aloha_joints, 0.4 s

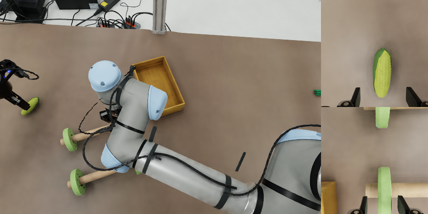R joints 31 -22 63 -92 109 227, 484 89 100, 0 -1 -100, -35 94 -1, 46. L joints -58 -104 -88 -107 -125 -15, 536 505 67, 0 0 -100, -47 -88 0, 67. Camera 227 -29 834, 39 -2 -92, 4 -100 4
[-1.020, -1.817, -1.543, -1.872, -2.188, -0.265, 0.77, 0.541, -0.378, 1.107, -1.600, 1.896, 3.970, 0.52]

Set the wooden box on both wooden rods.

[-1.020, -1.817, -1.543, -1.872, -2.188, -0.265, 0.77, 0.578, -0.369, 1.158, -1.663, 1.920, 3.943, 0.52]
